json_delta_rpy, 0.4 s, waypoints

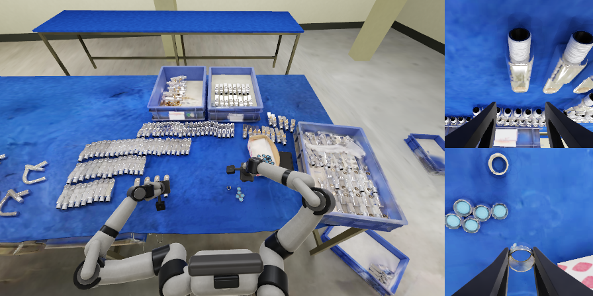R 460 -137 91, 8 8 -99, 99 -9 7, 23. L 430 308 79, 54 6 -84, -11 99 -1, 45. Camera -69 18 1013, 63 -3 -77, -4 -100 2

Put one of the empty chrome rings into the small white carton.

{"right": {"position": {"x": 93.8, "y": -118.4, "z": 40.9}, "rotation": {"roll": -11.7, "pitch": -8.6, "yaw": 22.2}, "grip": 0.00}, "left": {"position": {"x": 0.3, "y": 0.2, "z": 0.1}, "grip": 0.51}}
